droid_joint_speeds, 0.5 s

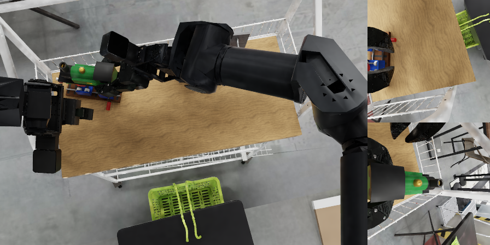R joints -88 -20 110 -74 -81 17 13, 567 109 136, 28 72 -64, 93 -36 1, 48. L joints -79 43 -79 -86 -46 -61 -59, 487 172 131, 21 -7 -98, 33 94 0, 30. Camera 205 -27 979, 23 -6 -97, -24 -97 0

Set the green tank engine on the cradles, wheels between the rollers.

[0.00, 0.00, 0.00, 0.00, 0.00, 0.00, 0.00, 0.95, 0.48, 0.37, 0.13, -0.83, -0.81, 0.74, 0.29, 0.68]
